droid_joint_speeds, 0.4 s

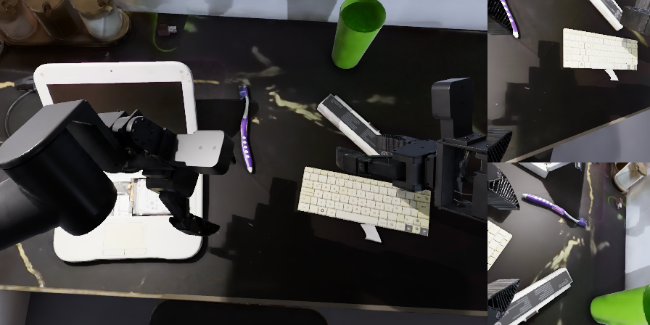R joints -6 -30 -11 -125 -65 89 -4, 424 -194 128, 46 50 -73, 41 -85 -33, 83. L joints -37 44 -54 -129 0 56 -67, 328 28 120, -10 -54 -84, -99 17 1, 105. Camera 153 -10 814, 32 2 -95, 5 -100 0

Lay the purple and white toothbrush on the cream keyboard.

[-0.79, 0.56, 1.12, 1.04, -1.45, -0.62, -2.25, 0.41, 0.57, 0.90, 0.64, -0.09, 0.49, -0.77, 0.11, 0.00]
